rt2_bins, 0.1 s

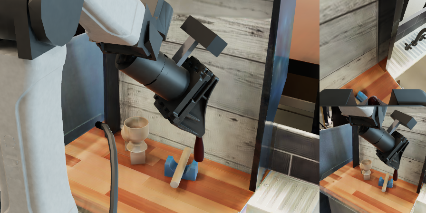R 386 26 128, 64 -41 -65, -57 -82 -4, 14. Camera -209 -288 531, 74 48 -47, 54 -84 0

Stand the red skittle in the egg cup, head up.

0 127 143 135 128 129 142 225
